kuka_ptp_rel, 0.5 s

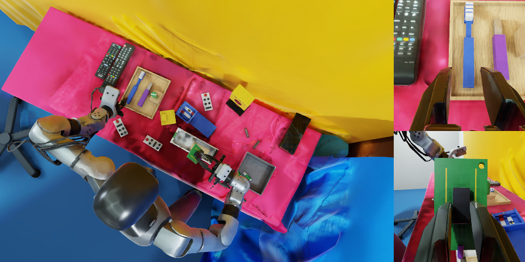R joints -34 -41 35 25 56 -29 83, 227 -54 142, -8 99 9, 100 8 -2, 16. L joints -75 112 -124 -28 -101 -26 19, 224 320 74, 71 16 -69, 22 -97 0, 28. Camera 184 -74 1131, 11 8 -99, 62 -78 0

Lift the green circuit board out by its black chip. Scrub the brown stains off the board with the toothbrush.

R: PTP_REL {A1 0.36, A2 -8.48, A3 -1.18, A4 -13.59, A5 3.49, A6 7.11, A7 -6.11}
R: GRIP(0.0)
L: PTP_REL {A1 0.12, A2 -0.17, A3 -0.02, A4 0.26, A5 -0.10, A6 -0.29, A7 -0.10}
